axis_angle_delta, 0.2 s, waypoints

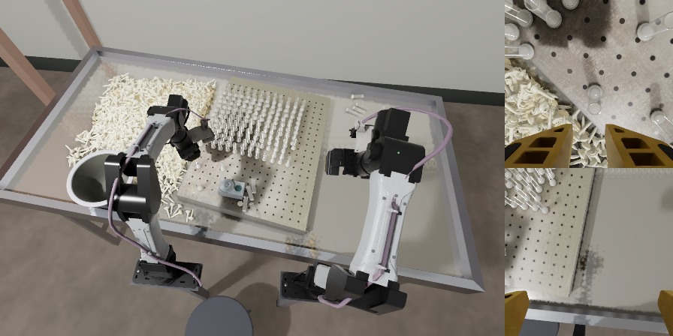R 272 -272 351, 45 0 -89, 1 -100 1, 94. L 394 210 154, 17 -15 -97, -81 -59 -5, 21. Camera -103 -25 958, 49 2 -87, 8 -100 2

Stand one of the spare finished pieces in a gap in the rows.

right position: 0.0 0.0 0.0; rotation: 0.27 -0.96 0.05 0.1
left position: -0.2 -0.3 -1.5; rotation: 0.46 0.89 -0.03 2.7; gripper: 2.2
